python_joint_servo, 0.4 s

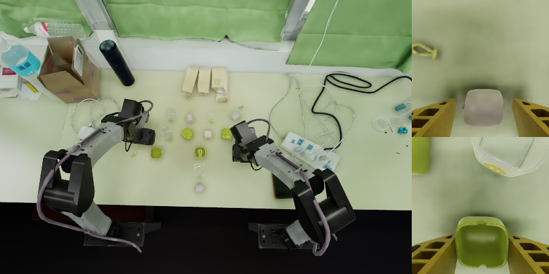R joints 28 102 56 -35 6 28, 298 -166 21, 20 -1 -98, 0 -100 1, 44. L joints -10 110 66 -36 0 -4, 366 247 18, 18 -1 -98, -10 -99 -1, 57. Camera 70 -26 903, 32 1 -95, 1 -100 -1
right.servo_j([0.494, 1.785, 0.986, -0.603, 0.107, 0.489])
right.gripper.move(0.044)
left.servo_j([-0.177, 1.915, 1.156, -0.635, -0.008, -0.073])
left.gripper.move(0.057)

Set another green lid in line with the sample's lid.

right.gripper.move(0.030)
left.servo_j([-0.175, 1.919, 1.157, -0.616, -0.008, -0.078])
left.gripper.move(0.056)
